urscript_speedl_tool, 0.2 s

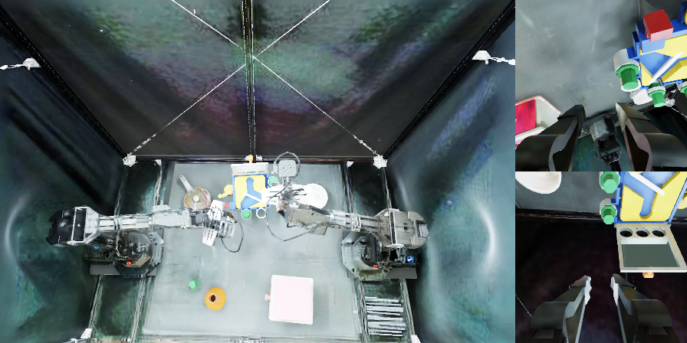R 76 894 360, -4 72 69, -100 0 -5, 21. L -109 1052 264, 58 81 12, 23 -31 92, 33. Camera 1241, -1 91 41, 100 1 0

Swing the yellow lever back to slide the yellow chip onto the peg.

speedl(in_tool([0.000, 0.000, 0.000, 0.00, 0.00, 0.00]), a=5) # right
rq_move(158) # right
speedl(in_tool([0.142, 0.180, -0.039, 0.10, 1.23, 0.14]), a=5) # left
rq_move(114) # left
